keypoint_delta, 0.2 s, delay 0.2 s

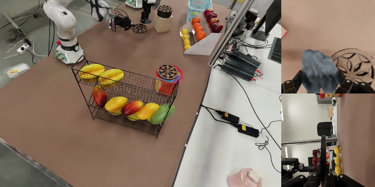R -13 734 1234, 91 4 -40, -4 100 2, 10. L 86 696 1267, 0 100 0, -41 0 -91, 75. Camera 871, 5 81 58, 100 -6 0

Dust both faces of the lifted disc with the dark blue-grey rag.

R503501503499498498501478497 L500500500516500536484500464
